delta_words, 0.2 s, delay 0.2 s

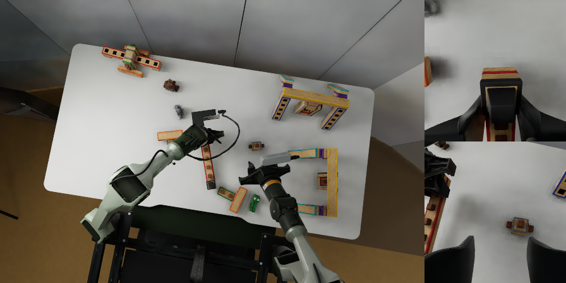R 148 1125 59, -22 76 61, 96 7 25, 45. L -32 1241 153, 8 99 10, 98 -9 15, 31. Camera 1295, 0 99 11, 100 0 0

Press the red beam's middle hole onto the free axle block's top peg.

R left 48 down 19 away 23 tipaway 7 ccw 5 tipright 4 open 1 L right 10 up 17 away 23 tipaway 3 ccw 7 tipright 4 close 31
